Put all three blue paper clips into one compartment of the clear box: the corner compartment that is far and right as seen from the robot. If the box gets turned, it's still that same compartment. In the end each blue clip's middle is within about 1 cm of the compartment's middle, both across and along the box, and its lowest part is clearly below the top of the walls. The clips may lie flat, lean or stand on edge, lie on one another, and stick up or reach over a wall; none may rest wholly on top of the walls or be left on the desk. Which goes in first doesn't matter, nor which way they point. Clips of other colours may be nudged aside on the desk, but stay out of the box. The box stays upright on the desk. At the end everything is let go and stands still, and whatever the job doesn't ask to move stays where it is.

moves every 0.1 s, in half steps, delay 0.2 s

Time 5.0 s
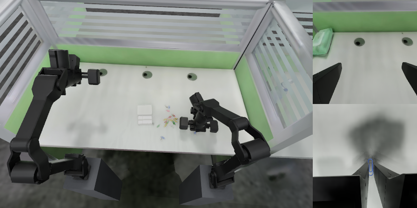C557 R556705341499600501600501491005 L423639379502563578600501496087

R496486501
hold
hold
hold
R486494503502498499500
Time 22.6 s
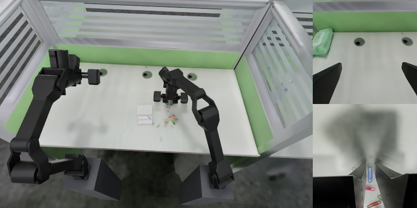C557 R524707382500600500600500495011 L423639379502563578600501496087

R502500499500500500494
R502500499500500500494
hold
hold
hold
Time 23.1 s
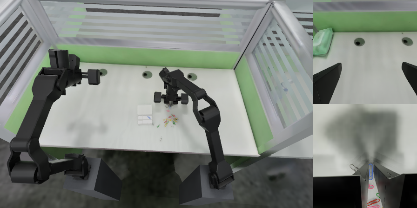C557 R525707382500600500600500495005 L423639379502563578600501496087

hold
R500492500
R500482500
R495458498
R488440496
R490456497
R497484499
hold
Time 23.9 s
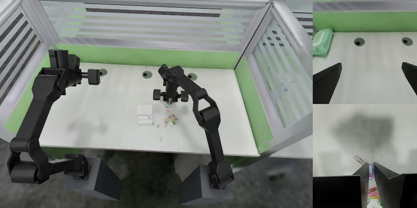C557 R523701381500600499600500495005 L423639379502563578600501496087

hold
R499496503
R499496503
hold
hold
